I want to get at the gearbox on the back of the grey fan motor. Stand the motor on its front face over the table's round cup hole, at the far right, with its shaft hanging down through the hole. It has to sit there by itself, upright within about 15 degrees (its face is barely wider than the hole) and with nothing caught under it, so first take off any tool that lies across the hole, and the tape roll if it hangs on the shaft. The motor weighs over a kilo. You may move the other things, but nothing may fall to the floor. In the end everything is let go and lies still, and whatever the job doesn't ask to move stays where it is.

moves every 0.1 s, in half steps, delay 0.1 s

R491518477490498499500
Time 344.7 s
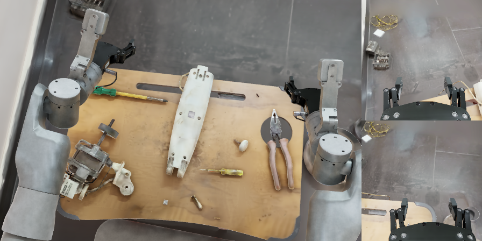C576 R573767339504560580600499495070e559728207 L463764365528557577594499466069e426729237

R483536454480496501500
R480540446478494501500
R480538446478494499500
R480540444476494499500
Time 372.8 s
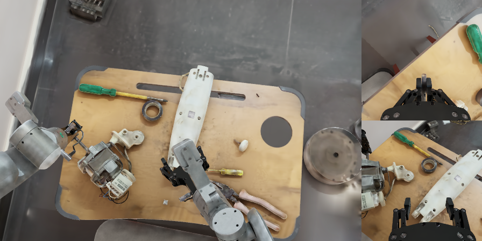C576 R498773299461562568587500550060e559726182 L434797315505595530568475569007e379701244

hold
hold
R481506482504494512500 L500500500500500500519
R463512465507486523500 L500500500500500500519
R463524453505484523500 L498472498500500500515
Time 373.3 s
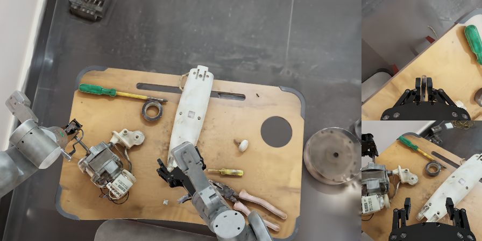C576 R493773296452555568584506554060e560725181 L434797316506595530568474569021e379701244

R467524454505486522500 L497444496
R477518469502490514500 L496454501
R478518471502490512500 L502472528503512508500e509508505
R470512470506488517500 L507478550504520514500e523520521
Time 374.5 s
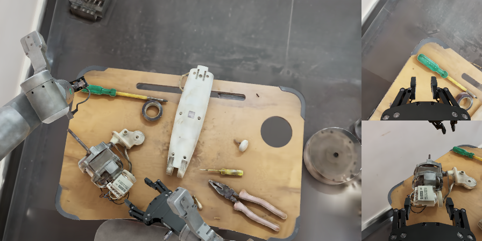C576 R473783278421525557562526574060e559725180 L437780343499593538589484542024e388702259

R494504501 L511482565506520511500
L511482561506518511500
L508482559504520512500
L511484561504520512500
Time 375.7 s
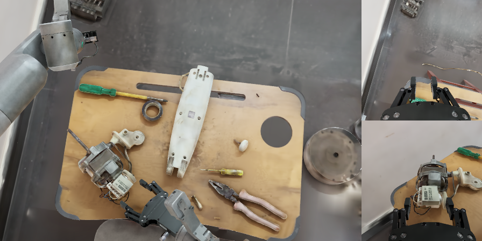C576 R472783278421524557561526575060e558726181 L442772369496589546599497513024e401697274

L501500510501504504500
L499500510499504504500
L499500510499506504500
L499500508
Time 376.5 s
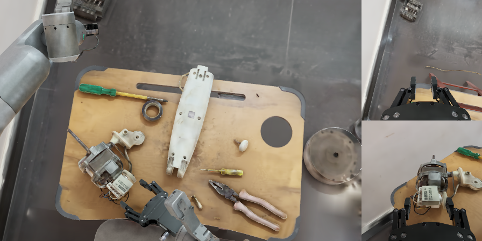C576 R472783278421524557561526575060e558726181 L442770373496588547600499510024e404696277

L495506497
L497506496
L497504496
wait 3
R490512503504500499500
R481522509508500501500
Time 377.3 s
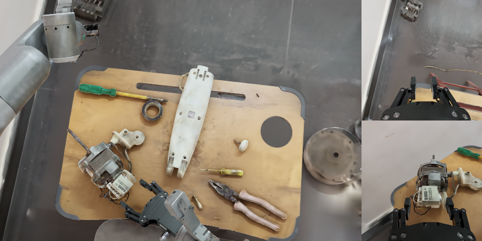C576 R472784278421523557561525575060e557726182 L442771373496588546600500510024e404696277

R472518516
R469508523
R465498521
R466500515
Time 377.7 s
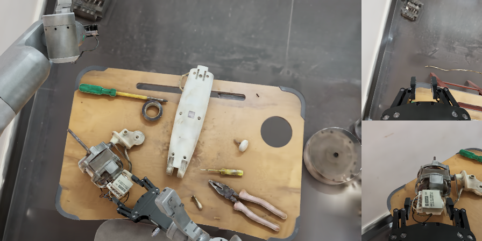C576 R465786282421521558561523575060e552728187 L442771373496588546600500510024e404696277

R477500509
R487506506
R490512503e502502518
R492514499e505502520
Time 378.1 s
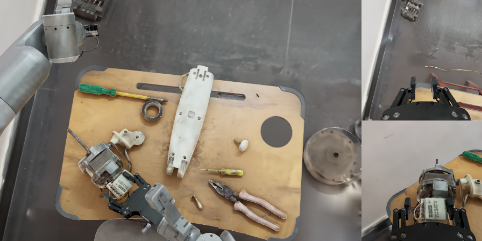C576 R461787283421521558562524575060e550729189 L442771373496588546600500510024e404696277

R496516499
R500512498
R505506503500500500479
R507504507500500500479
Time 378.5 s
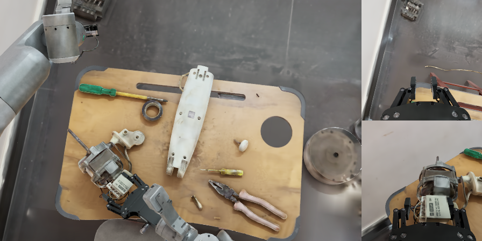C576 R461790283421521558561523575053e550729192 L442771373496588546600500510024e404696277

R509504509500500500486
R507502507500500500495
R505500507500500500460e512500510
R505500505500500500460e512500510
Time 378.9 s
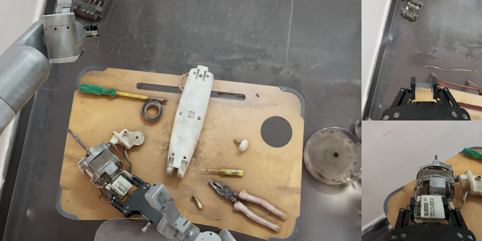C576 R462790284421521557561524576043e550729193 L442771373496588546600500510024e404696277

R505500503502500500460
R505500503
R505500503
R505500503
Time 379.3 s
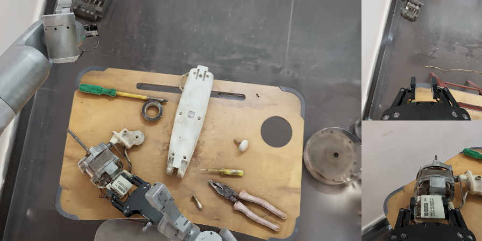C576 R462790284421521557561523576043e553729194 L442771373496588546600500510024e404696277

R505500503
R503500504
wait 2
R505490505489490491490
R509480507477480483490
R511470509477478479490
R509468507479480479490
R505466507481480478490
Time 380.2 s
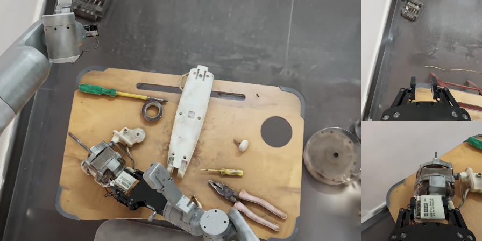C576 R465787286419542541555529578043e558728198 L442771373496588546600500510024e404696277

R505464507481480478490
R503466510481478478490
R504466512483478476490
R504456514484482474490
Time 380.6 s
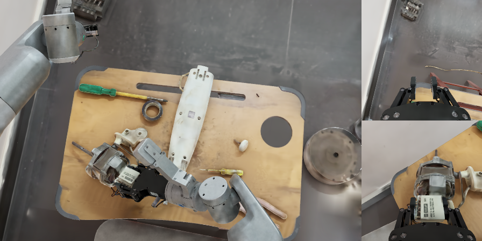C576 R468783287424562521549533580043e562727209 L442771373496588546600500510024e404696277

R502446514484486474490
R500440514484486474490
R498436516486486474490
R500438516488486473490
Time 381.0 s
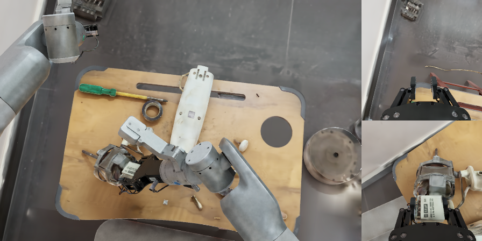C576 R471775289439579505550534579043e562721226 L442771372496588546600500510024e404696277

R501442518488486471490
R505448520488484469490e546340681
R521450519486482460490e522302687
R534446528487480451490e487276680
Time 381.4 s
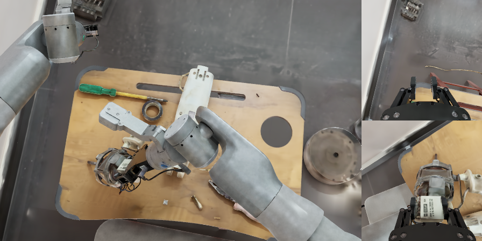C576 R469767289449586492547536581042e563704248 L442771372496588546600500510024e404696277

R543444536488480445490e449260659
R550434541492482445490e426262621
R549428550501486451490e414286577
R544422542507492467490
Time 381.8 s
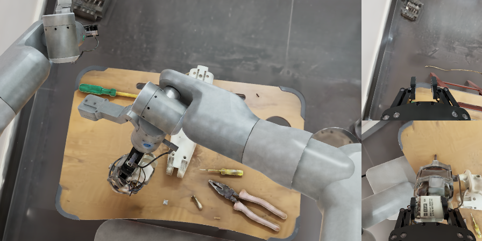C576 R476757292479596479548528583041e557671269 L442771372496588546600500510024e404696277

R538422513503496479490
R522450497499498490466
R506480503501498496466e490464499
R502498500500500498467e492486499
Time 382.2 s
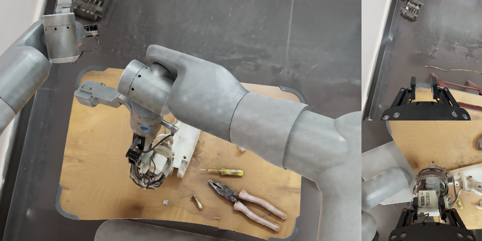C576 R481748294489597480549523584034e551652272 L442771372496588546600500510024e404696277

R498496498
hold
hold
hold
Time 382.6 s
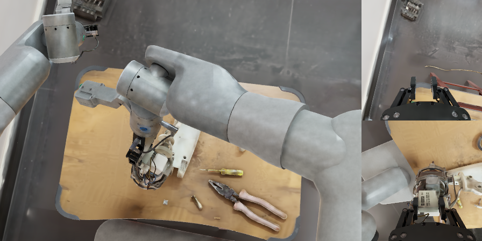C576 R481747294489597480549523584034e550651272 L442771372496588546600500510024e404696277

hold
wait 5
R504490501
R508480503
R517470504502498502490
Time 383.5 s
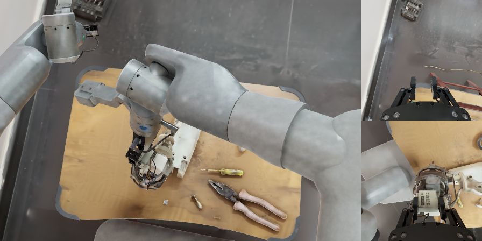C576 R481745294489597480549523584034e551648271 L442771372496588546600500510024e404696277

R523464505e509440491
R538462509502498502490e514430486
R555462517508496497490
R570474523508496497490
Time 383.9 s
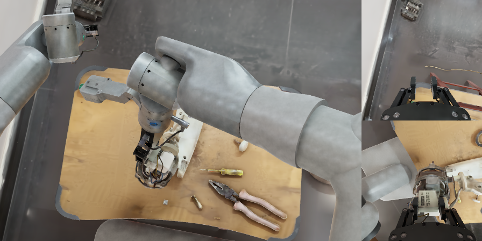C576 R488738295489598481547522585034e555640269 L442771372496588546600500510024e404696277

R571482518506496501490
R560490514e529460480
R565494515504498499490e523458479
R571494518506494499490
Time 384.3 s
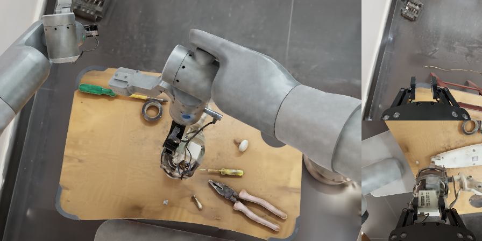C576 R500735297488598483544520587034e563633266 L442771372496588546600500510024e404696277

R577498519506496499490
R573498516506498501490
R571500514506496501490
R571500516506496501490
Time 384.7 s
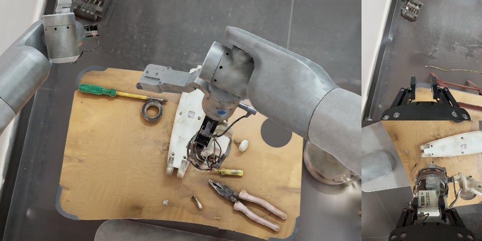C576 R515735301488598487541517590034e570629262 L442771372496588546600500510024e404696277

R571504516506498501490
R573506516504498501490
R571508516504496499490e552518481
R571508516506496499490e555526478
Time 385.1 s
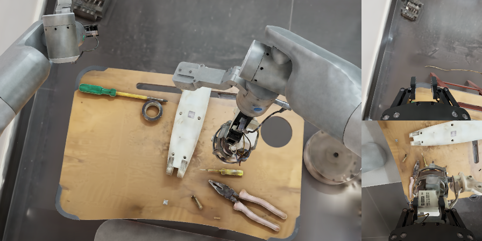C576 R530736304489599490538514592034e578629258 L442771372496588546600500510024e404696277

R567512517506498503490
R564512513505498503490
R568516513504496501490
R573516518506496501490e547534477
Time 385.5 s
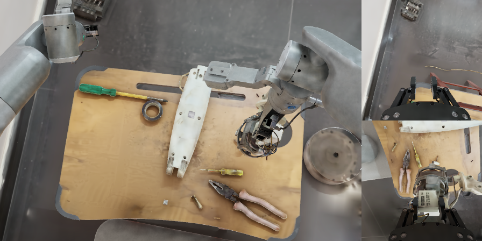C576 R543739306488599493535511593034e587633254 L442771372496588546600500510024e404696277

R567512519506498501490e549540475
R559526514
R554536511502498502490
R548532509
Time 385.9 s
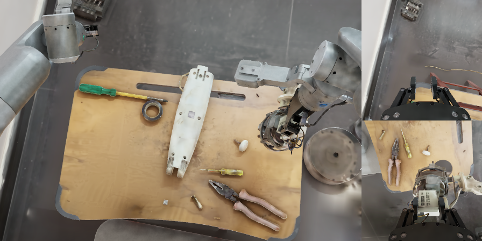C576 R555743309487599495533509594034e594639250 L442771372496588546600500510024e404696277

R544542510e521546493
R538556509e522560495
R525546505
R508546499
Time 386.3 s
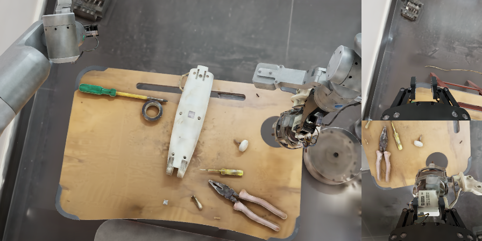C576 R564752311488599495534508594034e596646250 L442771372496588546600500510025e404696277

R497548505
R496538503
R494532501e502530502
R495530505e502532500
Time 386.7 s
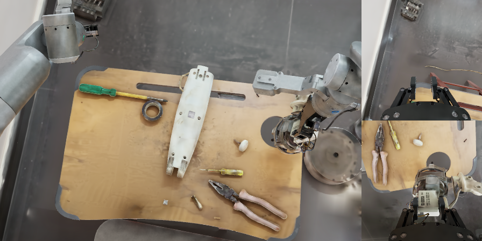C576 R563759311488599496533508594034e596651251 L442771372496588546600500510024e404696277

R496532503
R498526498
R496518503
R495516505
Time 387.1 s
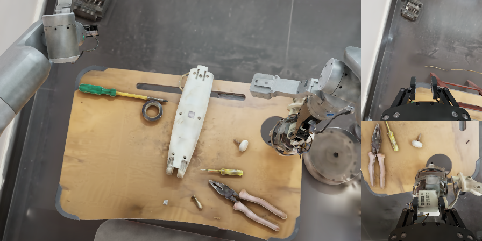C576 R562764311488599495534509594034e595656252 L442771372496588546600500510024e404696277

R495516505
R494516503
R494514501
R494510503
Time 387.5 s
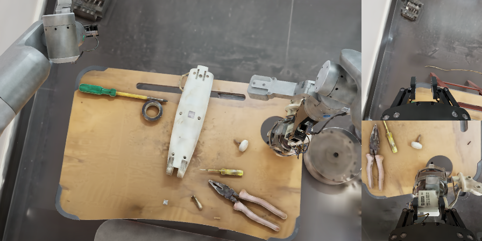C576 R562767311488599495534509594034e594657253 L442771372496588546600500510025e404696277

R496506503
R499502504
R499500504
R499500504
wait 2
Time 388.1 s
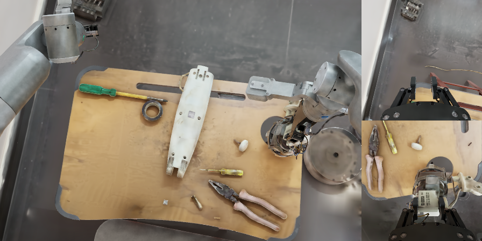C576 R561768311487599496534508594034e594658253 L442771372496588546600500510024e404696277

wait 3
R499508504504496499490
R497516506506496499490
R494518503
R494516497500498498490
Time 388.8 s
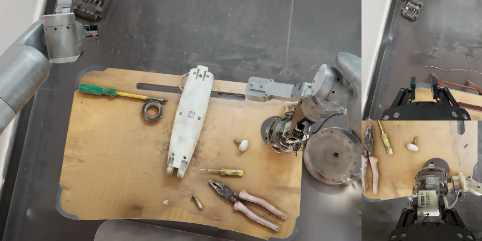C576 R561770312488599498532505595034e593659254 L442771372496588546600500510025e404696277

R488512502497500490490
R483512506496502482490
R480512505496500482490
R482512502494500485490
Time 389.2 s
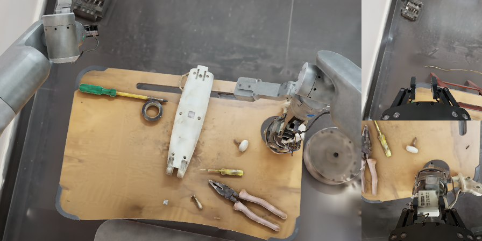C576 R557772314497600496533504594034e588660258 L442771372496588546600500510025e404696277

R488510502494500487490
R492508499497500490490
R494508497497500492490
R494510499497500490490
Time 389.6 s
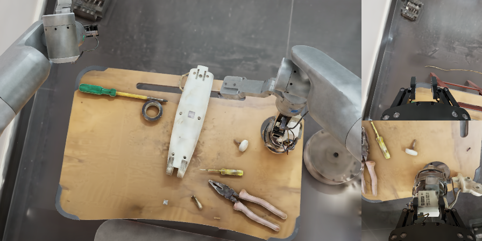C576 R555773315504600494533504594034e582661262 L442771372496588546600500510025e404696277

R492510499496500488490
R495510497497500490490
R501508496497500494490
R505506493
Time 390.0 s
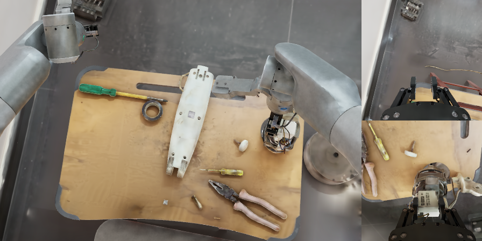C576 R553773316509599493533504594034e578662264 L442771372496588546600500510025e404696277

R505506493
R505506493
R505506493
R505506493
R505506493
R505506495
R505506495
R505506493
R505504493
R505504493
R505506493
R505506493
R505506495
R503504495
R502502498498500498514
R500500500500500500513
R500500500500500500511
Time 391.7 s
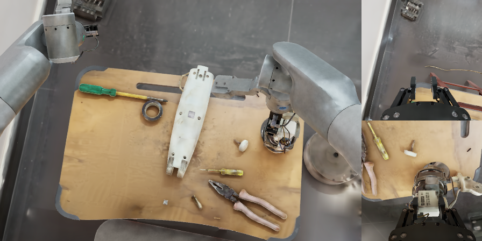C576 R554774316510599493533504594044e578662264 L442771372496588546600500510025e404696277

R496496501
R492482501
R492466503
R491450507
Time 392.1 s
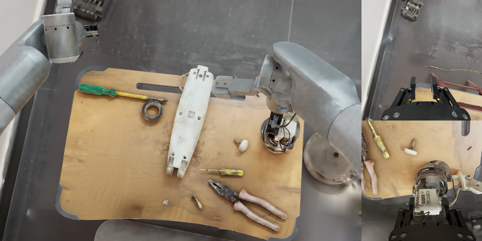C576 R553771315510599492533504594046e578660264 L442771372496588546600500510025e404696277

R491440507
R489430510
R487424510
R489452508e507480495
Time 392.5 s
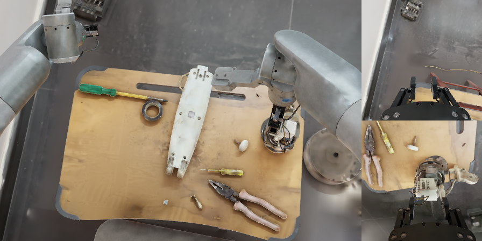C576 R552759316510599492534504594046e579654263 L442771372496588546600500510025e404696277

R493482505e508498497
R494498499
R494498499
R494498501
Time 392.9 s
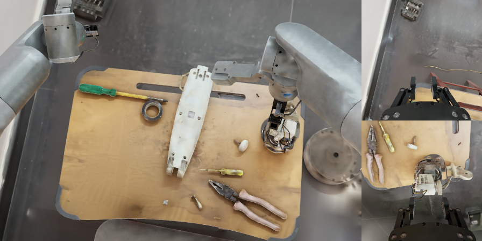C576 R552756317510599492534504594046e580652263 L442771372496588546600500510025e404696277

R496498501
hold
hold
hold
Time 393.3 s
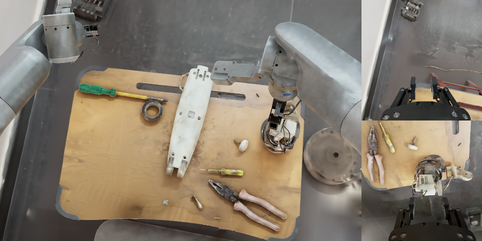C576 R552756317510599492533504594046e580652263 L442771372496588546600500510025e404696277

hold
hold
hold
hold
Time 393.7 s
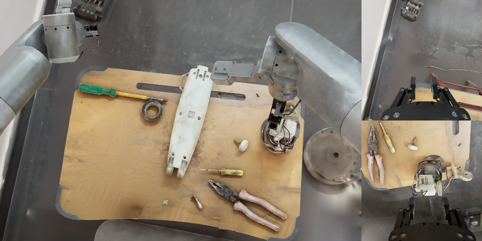C576 R552756317510599492533504594046e580652263 L442771372496588546600500510025e404696277

hold
hold
hold
hold
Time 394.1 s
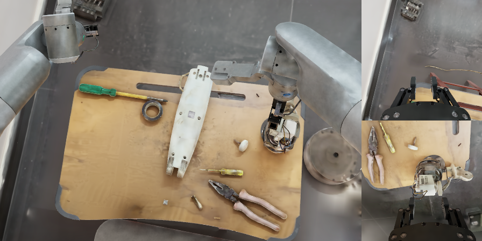C576 R552756317510599492533504594046e580652263 L442771372496588546600500510025e404696277

hold
hold
hold
hold
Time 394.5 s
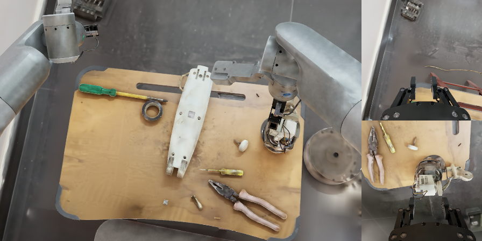C576 R552756317510599492533504594046e580652263 L442771372496588546600500510025e404696277

done
